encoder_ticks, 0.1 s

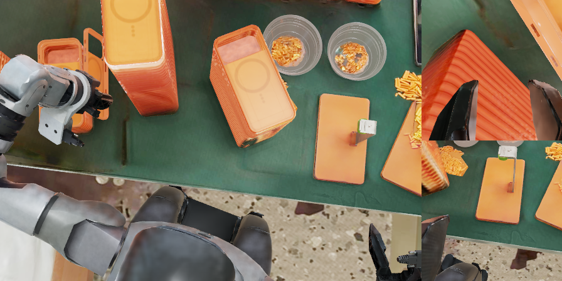R joints 71 -62 -95 -30 87 51 42, 167 -271 247, 71 35 -61, 39 -92 -7, 81. L joints -28 99 -9 -7 74 -83 -1, 215 256 117, 23 -15 -96, 25 96 -9, 32. Camera 82 -6 956, 15 6 -99, 36 -93 0
2853,1343,962,1708,3042,2624,2527,81,1726,3175,1942,1966,2890,1101,2033,32

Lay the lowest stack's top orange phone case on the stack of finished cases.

2853,1343,962,1708,3042,2624,2527,81,1562,3118,1798,1892,2897,1003,1909,34
